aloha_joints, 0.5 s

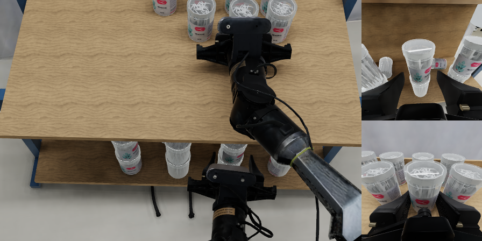R joints 30 109 -94 -70 35 79, 533 -117 315, 93 -7 -35, -7 -100 1, 47. L joints -69 122 -76 -87 -53 53, 334 -98 158, 92 -15 -36, -16 -99 1, 64. Camera 5 20 989, 45 -2 -89, -5 -100 0
[-1.204, 2.121, -1.332, -1.524, -0.933, 0.917, 0.64, 0.521, 1.911, -1.635, -1.225, 0.606, 1.386, 0.48]

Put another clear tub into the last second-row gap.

[-1.157, 2.170, -1.385, -1.481, -0.906, 0.919, 0.65, 0.500, 1.958, -1.665, -1.259, 0.574, 1.426, 0.03]
